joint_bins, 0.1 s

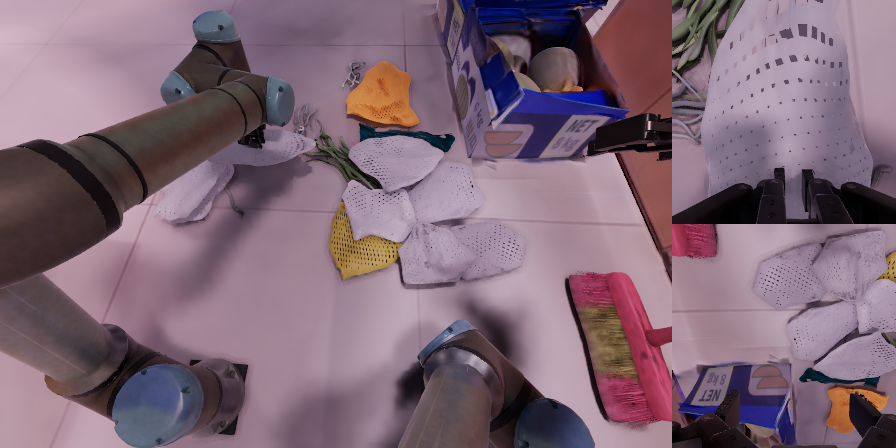R joints 45 -128 110 -95 -71 -40, 371 -361 427, 49 -1 -87, 1 100 0, 87. L joints 74 -72 96 -115 -90 -98, 606 275 143, 0 1 -100, -99 13 0, 15. Camera 72 -2 754, 45 7 -89, 8 -100 -4

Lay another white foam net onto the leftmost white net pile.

128 128 128 128 128 128 255 137 126 130 127 128 137 0
